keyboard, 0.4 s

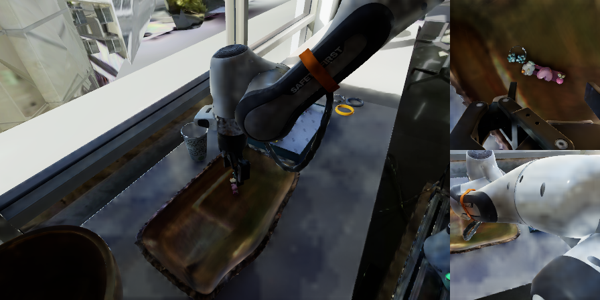R 3 502 470, 0 100 1, 41 1 -91, 76. Camera 574, -3 66 75, 100 4 0

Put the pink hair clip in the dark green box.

> a2 f23 w2 e2 x1
